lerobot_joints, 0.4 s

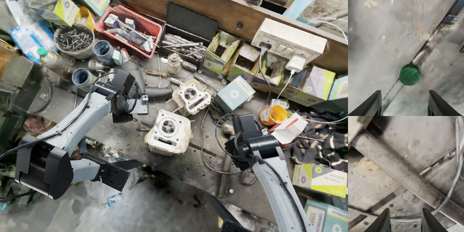R joints 35 106 86 -73 1 71, 274 -122 105, -3 -5 -100, -59 -81 6, 29. L joints 2 90 54 -56 0 58, 247 319 51, -3 0 -100, -83 -56 2, 42. Camera 184 74 844, 17 8 -98, 42 -91 0
{"right_j1.pos": 35.2, "right_j2.pos": 106.5, "right_j3.pos": 86.0, "right_j4.pos": -72.7, "right_j5.pos": 1.3, "right_j6.pos": 71.2, "right_grip.pos": 30, "left_j1.pos": 1.8, "left_j2.pos": 90.0, "left_j3.pos": 54.3, "left_j4.pos": -55.8, "left_j5.pos": -0.1, "left_j6.pos": 58.2, "left_grip.pos": 43}

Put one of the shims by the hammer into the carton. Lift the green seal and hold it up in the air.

{"right_j1.pos": 40.5, "right_j2.pos": 102.1, "right_j3.pos": 78.1, "right_j4.pos": -67.2, "right_j5.pos": 0.2, "right_j6.pos": 97.1, "right_grip.pos": 29, "left_j1.pos": 1.8, "left_j2.pos": 89.8, "left_j3.pos": 54.3, "left_j4.pos": -55.8, "left_j5.pos": -0.1, "left_j6.pos": 58.2, "left_grip.pos": 42}
